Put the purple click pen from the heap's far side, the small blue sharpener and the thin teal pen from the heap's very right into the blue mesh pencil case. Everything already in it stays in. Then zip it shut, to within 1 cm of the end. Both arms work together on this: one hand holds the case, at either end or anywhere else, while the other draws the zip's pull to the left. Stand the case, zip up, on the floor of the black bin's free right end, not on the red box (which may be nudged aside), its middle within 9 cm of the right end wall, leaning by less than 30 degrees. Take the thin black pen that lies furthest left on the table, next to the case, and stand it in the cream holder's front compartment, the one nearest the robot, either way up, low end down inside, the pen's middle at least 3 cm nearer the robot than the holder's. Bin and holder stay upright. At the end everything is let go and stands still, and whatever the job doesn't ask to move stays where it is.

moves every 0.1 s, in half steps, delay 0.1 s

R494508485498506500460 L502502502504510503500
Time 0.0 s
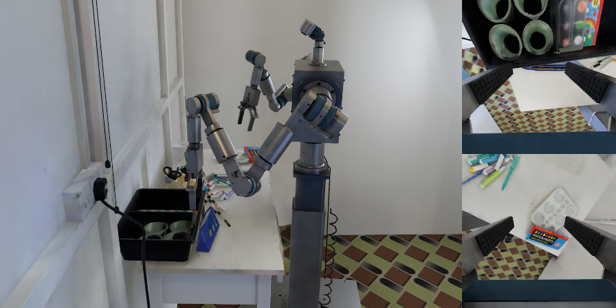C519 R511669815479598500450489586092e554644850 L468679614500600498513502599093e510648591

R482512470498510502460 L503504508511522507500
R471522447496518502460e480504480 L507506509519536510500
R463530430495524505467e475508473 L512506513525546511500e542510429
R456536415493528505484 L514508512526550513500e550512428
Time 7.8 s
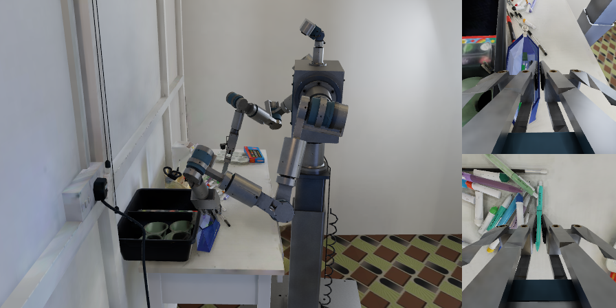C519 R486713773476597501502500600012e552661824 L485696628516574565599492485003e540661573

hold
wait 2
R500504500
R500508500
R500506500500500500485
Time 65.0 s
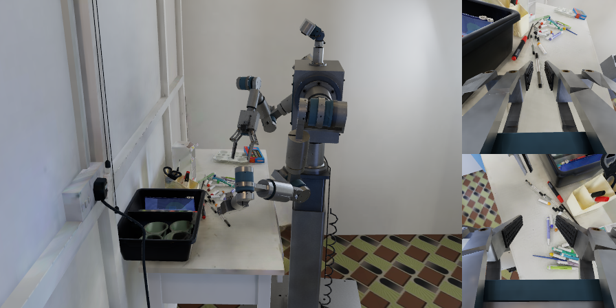C519 R506673717480582447407501537064e543659809 L492702651480556581594488531023e562671632

L500536518
L500534518e538508481
L500530516e543510471
L503528512
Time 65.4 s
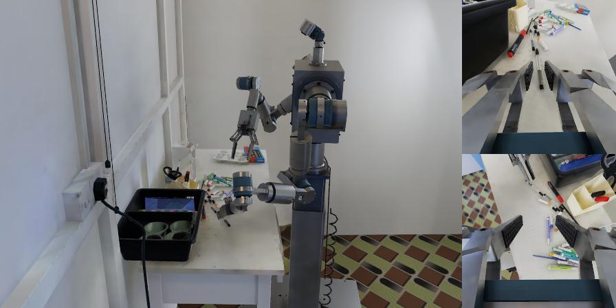C519 R506673717480582447407501537064e543659809 L492709655481556580595489531023e566672631

L501520510
L501514508
L500508504500500500477e519506476
L500502502500500500477e517506474
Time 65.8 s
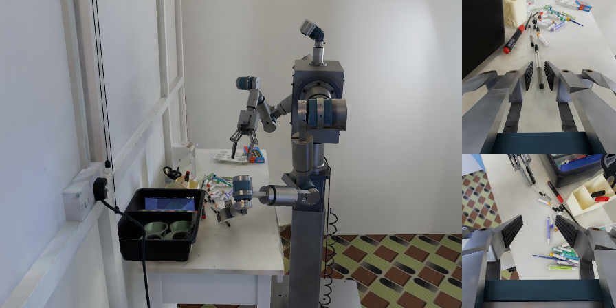C519 R506673717480582447407501537064e543659809 L491712657481556580595489531017e570672629

L504502500500502500489
L500502500500500500493
L500502500500500500493
L500500500500500500493
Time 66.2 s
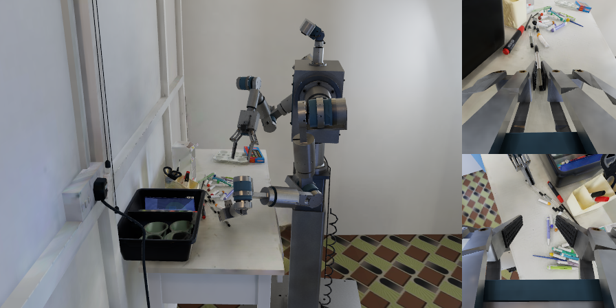C519 R506673717480582447407501537064e543659809 L491712658481556581595489530008e572673627

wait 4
L499480494
L499458488
L495440491500498498493e481502492
L493428495502496498493e390458604
L485412506509494489493
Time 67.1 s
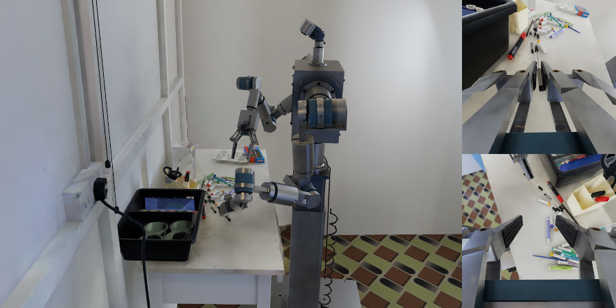C519 R506673717480582447407501537064e543659809 L491704654481557580594488532008e566672628

L474386531521492477493
L456404515518480462493
L449422508513468442493
L439430509506462433493e421464499
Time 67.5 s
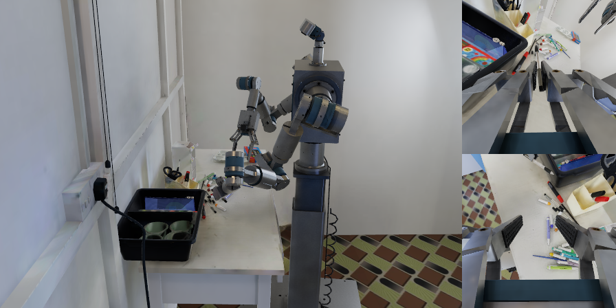C519 R506673717480582447407501537064e543659809 L485685657484552584582460541008e541662641

L435434510502458429493e425460499
L440444519498454430493
L447450532493452428493
L461462543490450431493
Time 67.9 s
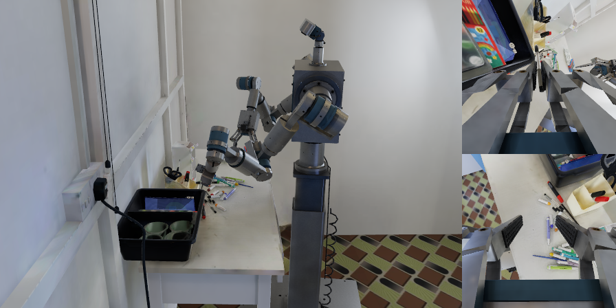C519 R506673717480582447407501537064e543659809 L473673661487560579531427561008e527655642

L468472548486448431493
L477482557486442435493
L480486565485438439493e492506487
L484490568490434447493e499508488
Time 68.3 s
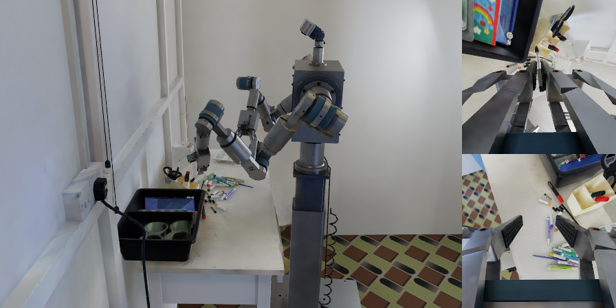C519 R506673717480582447407501537064e543659809 L466667672489573568462434565008e523653641

L484490568492432453493
L486496568497438462493
L484496570501444472493e507512495
L486504572503452477493e509514491
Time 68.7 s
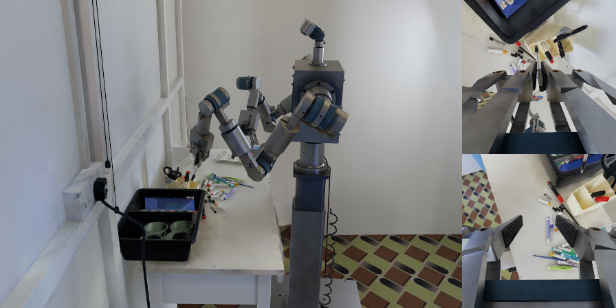C519 R506673717480582447407501537064e543659809 L464666684485579559420455540008e523654641

L488510572502460484493
L491510561502470484493
L494506551502480486493e487494495
L496504535501486490493e482496484
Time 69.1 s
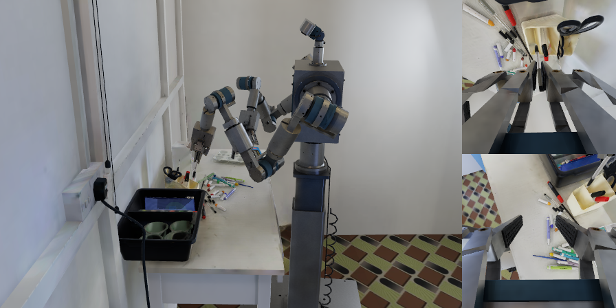C519 R506673717480582447407501537064e543659809 L461667700480581555405470509008e525655642

L497504523499492494493
L497502510
Le493498493
Le493500491
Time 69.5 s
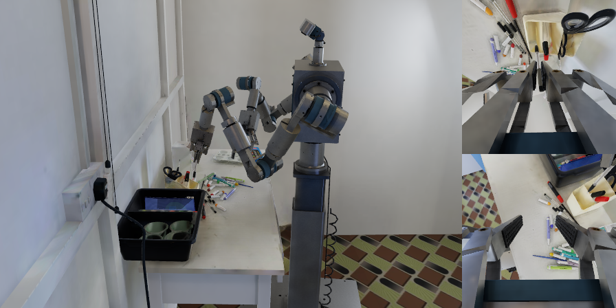C519 R506673717480582447407501537064e543659809 L461669703480582553403474504008e523655640

hold
hold
hold
L505510505498506504493
L507522511497512508493
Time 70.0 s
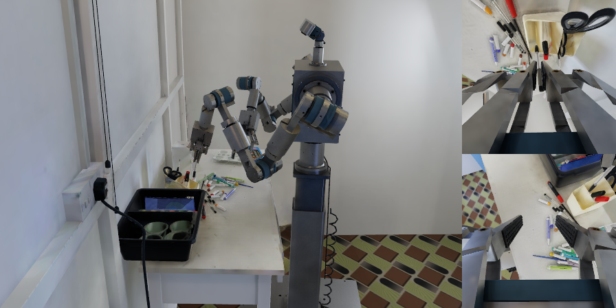C519 R506673717480582447407501537064e543659809 L460668704480582554404473504008e522655638

L508536517495520513493e495520442
L511546523494526515493e489520427
L508554515494522515493
L506556513495516513493
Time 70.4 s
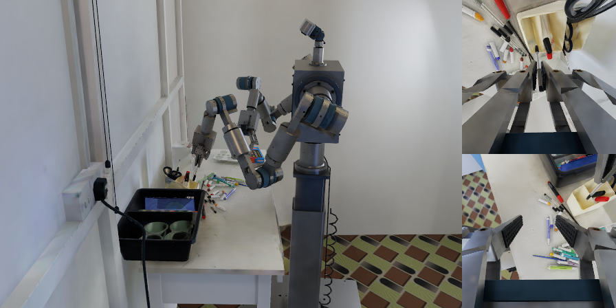C519 R506673717480582447407501537064e543659809 L462676708480582554409464520008e522659629

L503554510495512511493e502514445
L501548508495512511493e495508442
L498538502495508507493
L498526502498504504493
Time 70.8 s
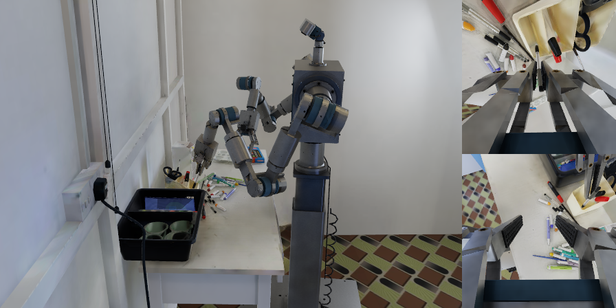C519 R506673717480582447407501537064e543659809 L462686710478582553414458529008e523662620

L496522502
L496522502498502502493e493498475
L498512500498502502523e489496479
L500502498500502500523
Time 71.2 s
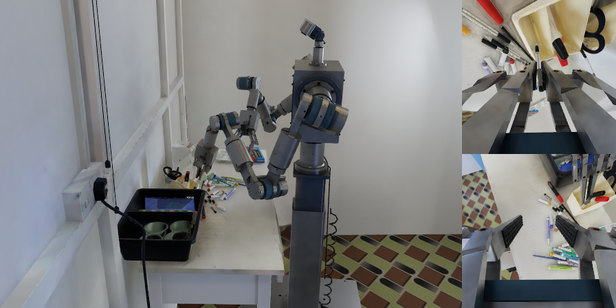C519 R506673717480582447407501537064e543659809 L462691710478582552415457532009e523662617

L500500500500500500519
hold
hold
hold
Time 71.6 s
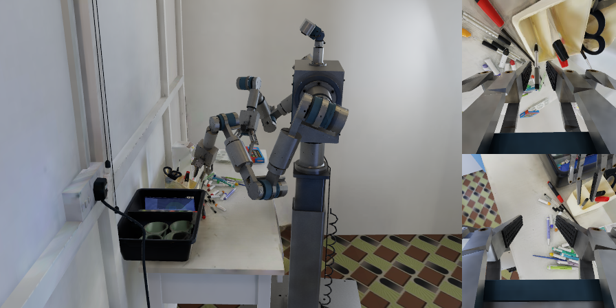C519 R506673717480582447407501537064e543659809 L462691710478582552416457532028e523662616

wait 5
L500492484
L500484466
L500478452502496496500
L499472444503494494500
